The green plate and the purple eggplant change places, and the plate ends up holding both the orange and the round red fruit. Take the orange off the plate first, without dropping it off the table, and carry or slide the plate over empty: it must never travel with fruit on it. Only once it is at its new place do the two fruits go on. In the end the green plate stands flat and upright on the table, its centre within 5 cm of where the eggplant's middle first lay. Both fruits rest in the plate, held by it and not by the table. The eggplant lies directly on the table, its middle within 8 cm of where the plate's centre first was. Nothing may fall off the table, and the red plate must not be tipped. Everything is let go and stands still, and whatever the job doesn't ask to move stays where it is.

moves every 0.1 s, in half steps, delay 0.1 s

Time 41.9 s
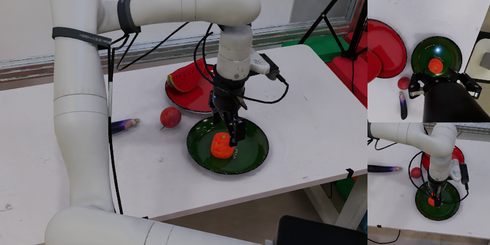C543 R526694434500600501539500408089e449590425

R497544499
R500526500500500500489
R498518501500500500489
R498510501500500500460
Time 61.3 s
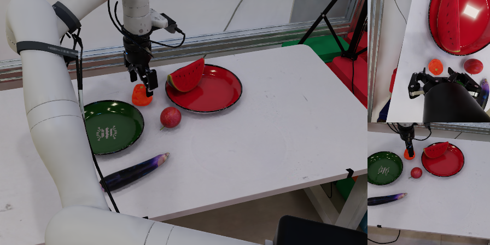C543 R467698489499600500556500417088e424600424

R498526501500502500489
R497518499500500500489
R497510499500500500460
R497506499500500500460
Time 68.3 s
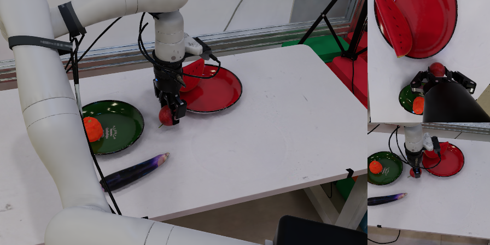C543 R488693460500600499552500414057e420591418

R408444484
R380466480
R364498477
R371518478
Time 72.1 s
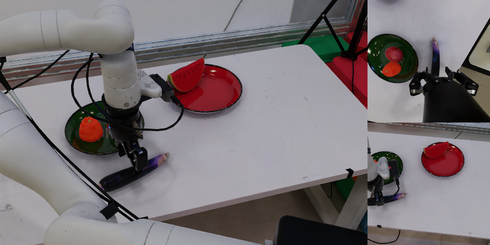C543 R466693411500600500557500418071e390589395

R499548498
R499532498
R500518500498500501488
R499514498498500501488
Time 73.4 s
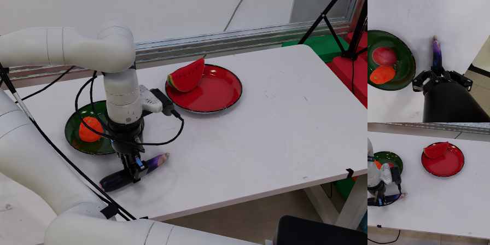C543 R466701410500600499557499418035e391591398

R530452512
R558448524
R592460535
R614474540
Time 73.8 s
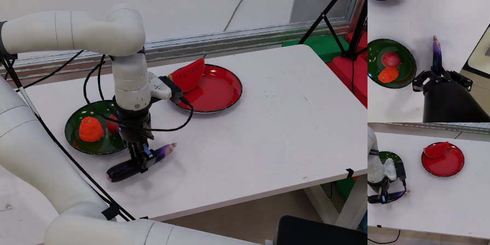C543 R476692414501600500558499419035e400585401

R624488542
R624496542
R625502541
R625504541
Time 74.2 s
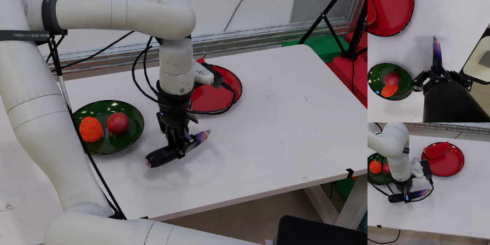C543 R501690423501600500558499419035e424579411

R623514540
R619522537
R587534526
R556542516
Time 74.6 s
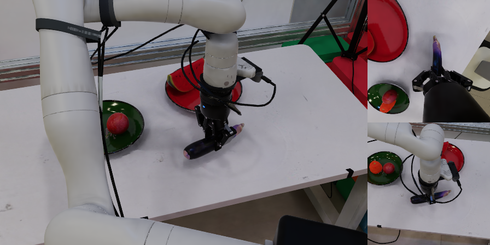C543 R523694431501600500558499418035e445580418

R522536506
R508528502
R502516499
R502512499
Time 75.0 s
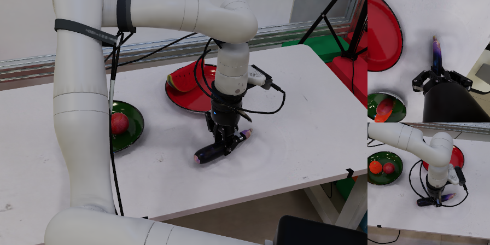C543 R525700432500600499558499418035e451582420

R500506500501500502526
R500504500501500502526
R500502500500500500522
R501500502500500500506
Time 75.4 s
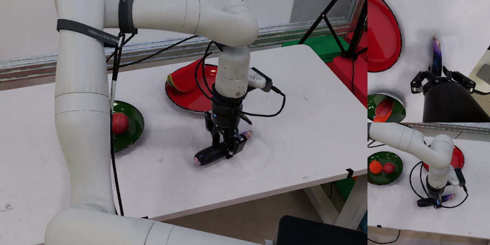C543 R526701432500600500558500418059e452583421

hold
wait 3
R502484499
R502470499
R503436501
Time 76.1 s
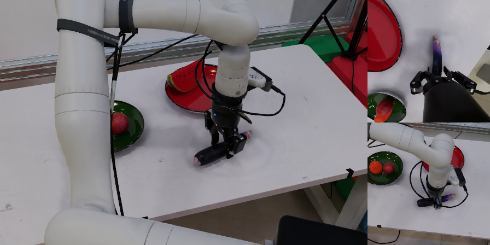C543 R525699432499600500558500418060e451581420

R500412500
R503412501
R503428501
R503452501
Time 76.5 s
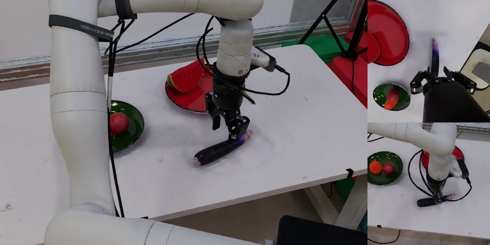C543 R525683432499600500558500418060e450576416

R502468499
R502486499
R502494499
hold
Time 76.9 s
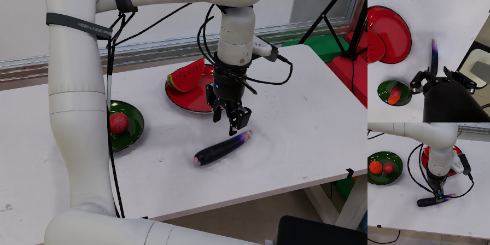C543 R525679432500600500558500418060e451574414

hold
hold
hold
hold
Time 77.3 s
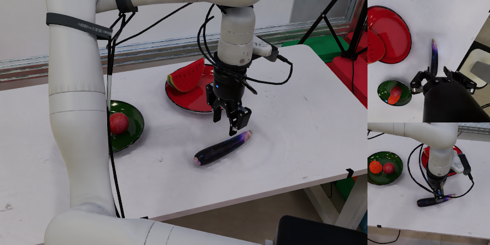C543 R525679432500600500558500418060e451574414

hold
hold
hold
hold
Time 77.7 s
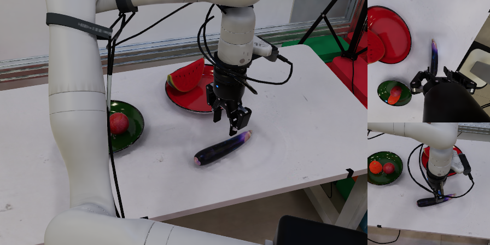C543 R526679432500600500558500418060e451574414

hold
hold
hold
hold
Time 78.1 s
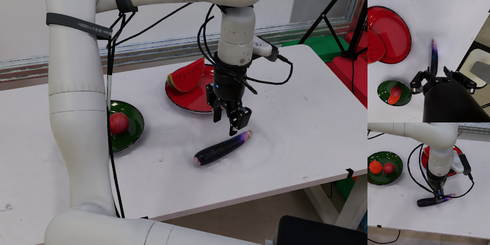C543 R526679432500600500558500418060e451574414

done
